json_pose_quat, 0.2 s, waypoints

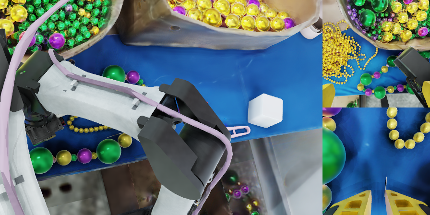R 247 33 23, 5 -23 -97, -96 -26 1, 15. L 271 195 306, 45 0 -89, 1 -100 1, 94. Camera 24 202 865, 22 -44 -87, -25 -89 39
{"right": {"position": [0.247, 0.033, 0.023], "rotation": [0.075, 0.790, -0.602, 0.090], "gripper": 0.015}, "left": {"position": [0.271, 0.195, 0.306], "rotation": [0.005, 0.973, 0.009, 0.229], "gripper": 0.094}}

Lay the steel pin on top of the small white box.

{"right": {"position": [0.245, 0.031, 0.022], "rotation": [0.075, 0.790, -0.602, 0.092]}}
